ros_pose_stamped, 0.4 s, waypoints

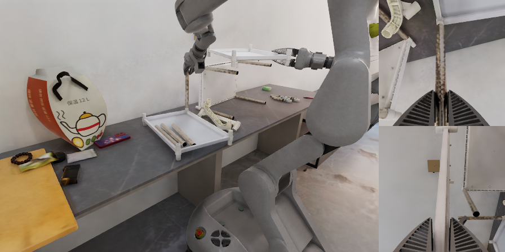R 366 -346 389, 94 32 9, 8 3 -100, 30. L 726 -57 284, 73 -27 -63, 36 93 1, 21. Camera -281 782 503, 70 -59 -39, -65 -76 0
right_pose: {position: {x: 0.3659, y: -0.3455, z: 0.3890}, orientation: {x: -0.549, y: 0.394, z: -0.430, w: 0.599}}
right_gripper: {position: 0.0295}
left_pose: {position: {x: 0.7263, y: -0.0567, z: 0.2838}, orientation: {x: 0.166, y: 0.887, z: -0.072, w: 0.425}}
left_gripper: {position: 0.0207}

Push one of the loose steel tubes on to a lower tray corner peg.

right_pose: {position: {x: 0.3659, y: -0.3456, z: 0.3888}, orientation: {x: -0.549, y: 0.393, z: -0.429, w: 0.599}}
right_gripper: {position: 0.0000}
left_pose: {position: {x: 0.7345, y: -0.0624, z: 0.2825}, orientation: {x: 0.172, y: 0.899, z: -0.065, w: 0.398}}
left_gripper: {position: 0.0131}
